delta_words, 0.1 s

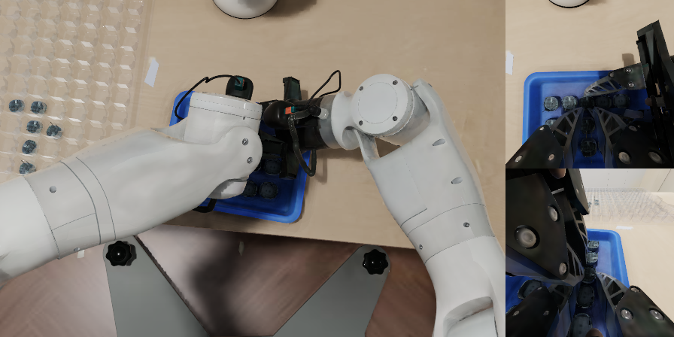R 2 852 207, -77 64 3, 4 0 100, 26. L -7 830 194, 8 97 24, 98 -3 -20, 14. Camera 869, 2 98 18, 100 -2 0

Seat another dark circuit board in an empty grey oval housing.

R right 0 close 3 L left 7 up 15 away 2 tipaway 0 open 1
